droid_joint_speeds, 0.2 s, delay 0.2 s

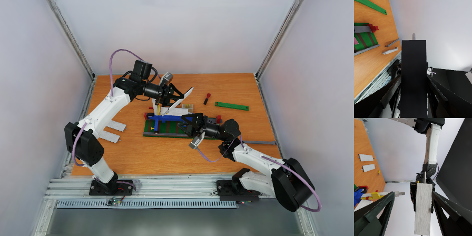R joints 34 63 23 55 -42 -84, 202 -32 300, 22 96 20, -11 -18 98, 72. L joints -28 96 94 -41 66 -46, 285 -18 342, -17 -95 -27, -11 -26 96, 45. Camera -173 -9 944, 52 0 -85, 0 -100 0

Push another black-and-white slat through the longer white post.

[0.00, 0.00, 0.00, 0.00, 0.00, 0.00, 0.22, -0.01, -0.07, -0.24, 0.13, 0.00, 0.00, 0.62]
